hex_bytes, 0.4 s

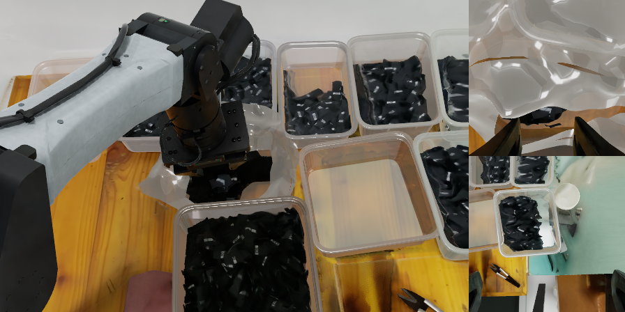R 318 404 262, 0 89 46, 100 1 -2, 98. L -75 631 382, 6 99 10, 99 -7 13, 41. Camera 703, -7 85 53, 100 8 0

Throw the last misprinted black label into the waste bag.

8008008008008008000008307095477FD80A80095B
